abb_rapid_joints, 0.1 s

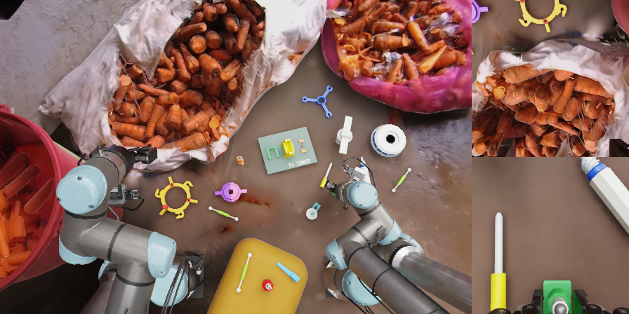R joints -55 -71 -156 -38 81 -116, 306 -294 25, 16 -8 -98, -48 -88 0, 34. L joints 73 -127 112 -103 -81 -16, 369 361 424, 50 0 -87, -1 100 0, 88. Camera 139 92 1265, 24 0 -97, 0 -100 0
T_ROB_R: MoveAbsJ [-54.6,-71.0,-156.0,-38.4,81.0,-116.1], vmax, fine, tool0;
T_ROB_R: g_MoveTo 33.9;
T_ROB_L: MoveAbsJ [72.8,-127.4,111.7,-103.0,-81.5,-15.7], vmax, fine, tool0;
T_ROB_L: g_MoveTo 87.6;

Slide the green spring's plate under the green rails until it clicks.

T_ROB_R: MoveAbsJ [-55.1,-72.4,-155.9,-37.4,81.2,-116.5], vmax, fine, tool0;
T_ROB_R: g_MoveTo 0.0;
